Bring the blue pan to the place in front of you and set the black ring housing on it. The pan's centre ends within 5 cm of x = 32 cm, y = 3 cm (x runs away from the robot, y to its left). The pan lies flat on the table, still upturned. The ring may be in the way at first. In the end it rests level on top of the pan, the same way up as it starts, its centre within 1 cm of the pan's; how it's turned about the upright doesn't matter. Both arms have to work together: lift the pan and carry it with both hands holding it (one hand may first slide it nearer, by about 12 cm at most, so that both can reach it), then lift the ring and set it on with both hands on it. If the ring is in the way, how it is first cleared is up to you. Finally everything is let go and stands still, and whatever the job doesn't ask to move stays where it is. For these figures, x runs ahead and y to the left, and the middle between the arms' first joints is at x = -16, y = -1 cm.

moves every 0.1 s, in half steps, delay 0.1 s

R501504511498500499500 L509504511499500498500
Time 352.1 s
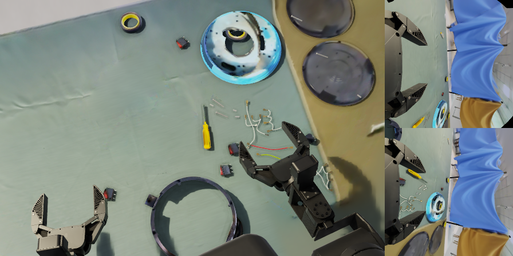C572 R541727325457529586589500545108e601699192 L434724289482527595598500518108e464702146

R504506522497500497500 L517506522497502497500
R509508542493500496500e536524563 L532506541497504495500e456526531
R509510555491498495500e546530584 L543508554495504494500e447534545
R508506557494498492500 L545510553495508494500
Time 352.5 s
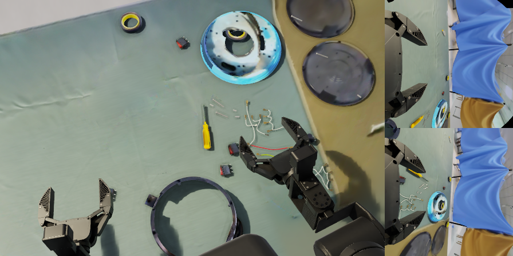C572 R542730331457536583589501545108e604703199 L439727296484531594598498517108e461706151

R510506557493500494500 L544508555496508493500
R509508561492500493500e513528583 L544512557494506492500
R512506566492500493500e515524592 L548508562496504493500e479538571
R508498544 L530502540e473520544
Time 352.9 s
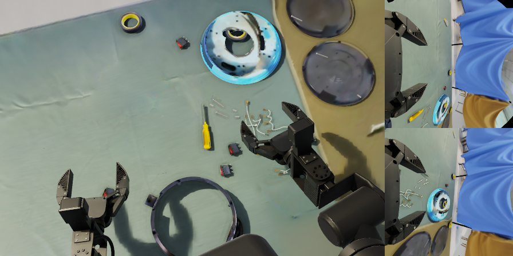C572 R543733341459543580589500545108e607708212 L446729305489535593599493514108e457712161

R509500542497500497500 L531506538497506497500
R509512548491498495500 L538512549493506494500
R512510564490500493500 L547508562496506493500
R508498544 L528502539e485514546
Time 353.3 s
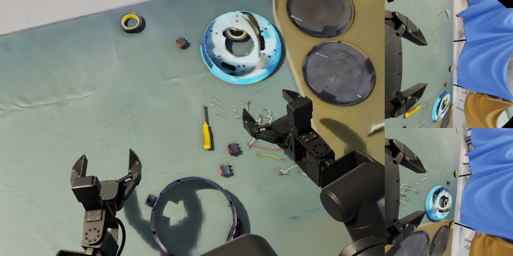C572 R545736351460550577589500546108e607711226 L455732315494539592599490511108e454717173

R506498543497500497500 L529506538497502495500e480510546
R508512550491498495500 L536512548493504494500
R511512564490498493500 L550512558494506492500
R505500541 L529504538
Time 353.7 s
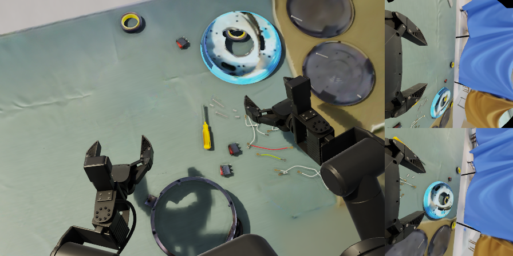C572 R547738358461555574588500547108e606712237 L460734322497542591599486509108e453720183

R503500540497500497500 L531506538497504495500e484504547
R505514547490500497500 L538512549493504494500e482504561
R507512560489500495500 L543512560493506494500
R505502541495500496500 L529504538
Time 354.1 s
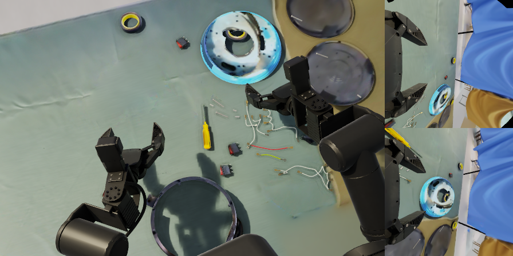C572 R548741367463560571588500547108e604712249 L467737331501545589598482507108e453721194

R503502540495498496495 L531504536497504495494
R505514547491498495495 L540512547495504494494e487494559
R509510561489500495495 L550512558494506492495e483492572
R505504539495500496500 L524506538
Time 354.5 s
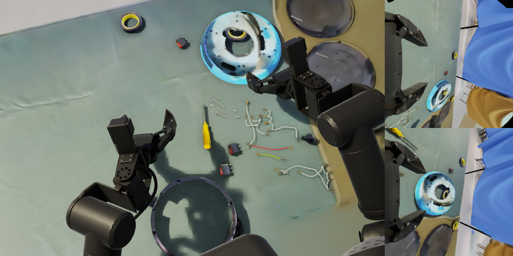C572 R550743376464566566588500548105e603709260 L475739340506548587597478505104e454721204

R505502541495500496500 L526504539497502497500
R505512547489498495500 L538512549495504494500e495488559
R511510562490498493500 L550514558494506492500e490482570
R507502542495500496500 L524508538
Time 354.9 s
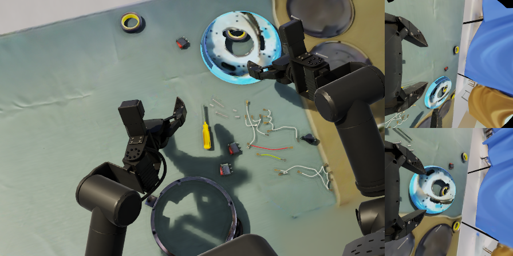C572 R551746384466571562588500548103e601705271 L482741348510551585597474504103e453719215

R505506539495500496500 L527506537497504497500
R505514547491500495500 L538514547495504494500
R510512559490500493500 L548514558494504492500e499474568
R505502541495500496500 L529508536495502496500e479476550
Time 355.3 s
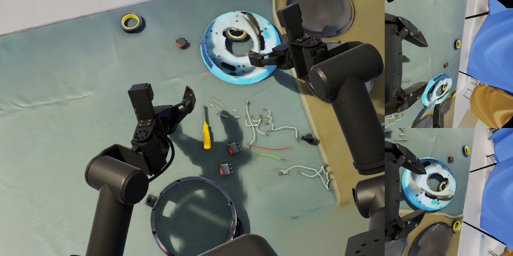C572 R553749394468577556587501549103e598698282 L490744358516554583595469502103e454716226

R504504537497500497500 L518510532498504499500
R504514535495498496500 L521516533497504497500
R506512535495498496500 L526516533
R506506531495500496500 L521508527499502498500e491476537
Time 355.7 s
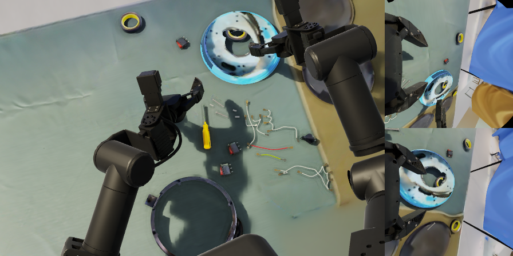C572 R553751400469579553587501549103e594693289 L494747364518555581595468501103e453712233

R503506524 L519508522e480476534
R498502520499500498500 L505508520498502501500
R499504510 L505504510
R499500510 L506502508
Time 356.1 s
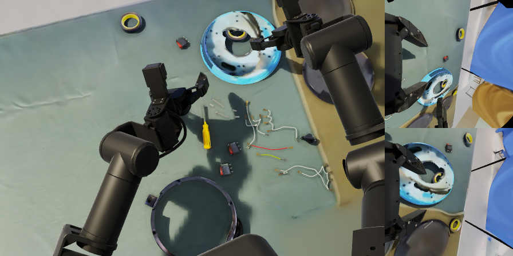C572 R554753404471581552587500549103e591689294 L497748368520556580594467500103e451708240

R499504510498500499500 L510504509e484484518
R500504513 L511504512499502498500e481480523
R498502514498498499500 L505506512
R500502513 L505506512
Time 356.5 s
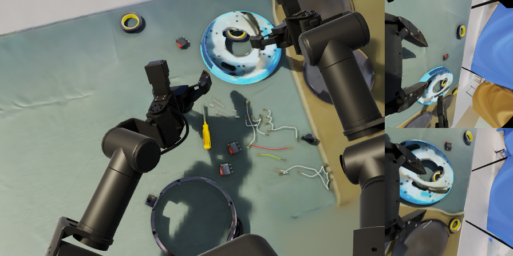C572 R555754406471582550587500549103e589688295 L498750370521557580594465500103e450706242

R500500508 L507502506
L503498503e491492508
Le490492505
L495500503
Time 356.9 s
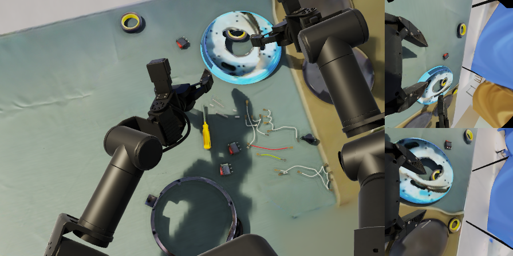C572 R555754407471582550587500549103e588686296 L500750370522556580594465500103e450705244

hold
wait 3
R496508505
R491516508
R488534511
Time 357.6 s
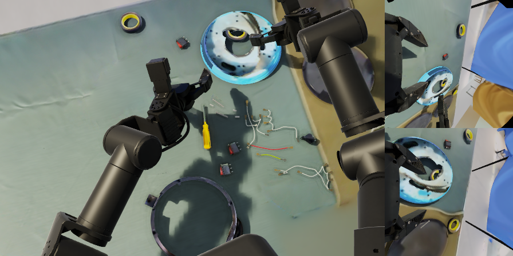C572 R554755408471582550587500550103e587686297 L499750371521557580594465500103e449704244

R489546516
R493540510498502499495
R494526507498502499495
R496510505500500500460
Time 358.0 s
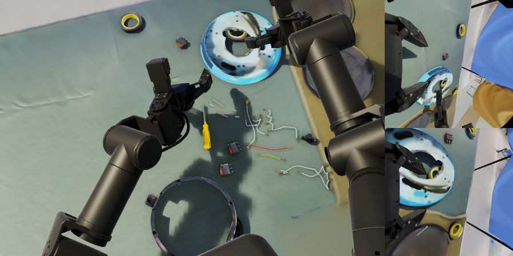C572 R552763411472582550587500549100e581685299 L499750371521557580594465500103e449704244

R499504502500500500460
R502500501500500500463
R502504499498500499474
R502496499498500493474
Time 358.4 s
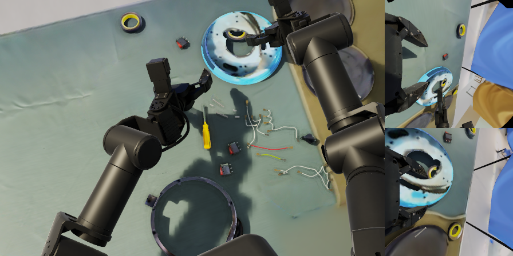C572 R552763411471582550587500550082e580684300 L499750371521557580594465500103e449704244

R501488498497500489474
R493468494496500478490
R488450490496500470490
R469446478500498473477
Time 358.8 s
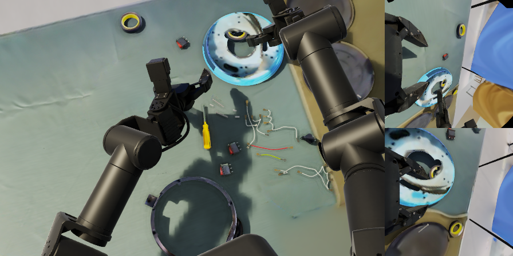C572 R553759409485587547587489549079e577683301 L499750371521557580594465500103e449704244

R460454465499498477477
R456476452500498487477
R454488449
R461500447
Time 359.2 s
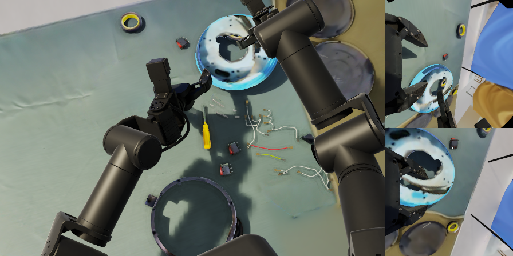C572 R545753400495588547584479549079e575686299 L499750371521557580594465500103e449704244

R466502453
R473500463
R477500470
R484498477
